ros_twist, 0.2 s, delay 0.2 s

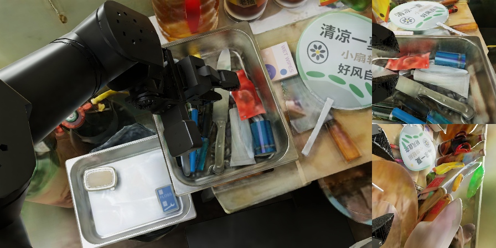R 267 -438 278, 75 32 -58, 39 -92 -2, 92. L 404 139 90, 1 -65 -76, -2 76 -65, 38. Camera 167 290 757, 27 -8 -96, -24 -97 1

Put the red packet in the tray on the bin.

right_twist: {linear: {x: 0.000, y: 0.000, z: 0.000}, angular: {x: 0.00, y: 0.00, z: 0.00}}
right_gripper: {position: 0.092}
left_twist: {linear: {x: 0.013, y: -0.031, z: -0.038}, angular: {x: -0.75, y: 0.47, z: 0.18}}
left_gripper: {position: 0.038}
